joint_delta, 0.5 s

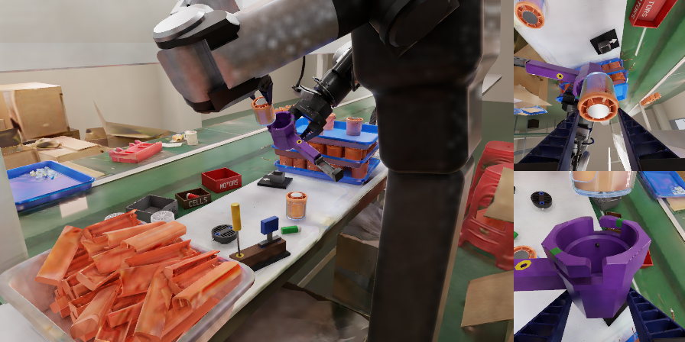R joints -57 -82 79 -132 -32 25 -71, 349 -107 172, 42 60 -68, 91 -32 28, 68. L joints -53 52 -27 -112 91 76 -52, 360 11 300, 5 -64 -77, 99 -8 13, 54. Camera -192 761 439, 57 -75 -34, -80 -60 -1

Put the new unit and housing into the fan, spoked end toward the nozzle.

R500500500500500500500458 L519466505474492486533459
